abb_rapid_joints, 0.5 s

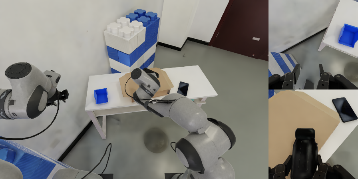R joints 57 6 -32 -109 -32 124 78, 621 -116 903, 42 -34 -84, -61 -79 2, 54. L joints -10 -47 13 -123 19 94 -28, 350 424 1108, 29 17 -94, 50 -87 0, 43. Camera -54 8 1706, 63 1 -78, -1 -100 -1
T_ROB_R: MoveAbsJ [57.2,6.1,-32.2,-108.9,-32.0,124.4,77.8], vmax, fine, tool0;
T_ROB_R: g_MoveTo 54.4;
T_ROB_L: MoveAbsJ [-9.6,-46.8,13.1,-122.8,18.8,94.3,-28.3], vmax, fine, tool0;
T_ROB_L: g_MoveTo 43.3;

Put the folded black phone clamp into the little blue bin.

T_ROB_R: MoveAbsJ [58.4,7.8,-29.2,-106.6,-28.5,126.5,70.7], vmax, fine, tool0;
T_ROB_R: g_MoveTo 14.5;
T_ROB_L: g_MoveTo 43.8;
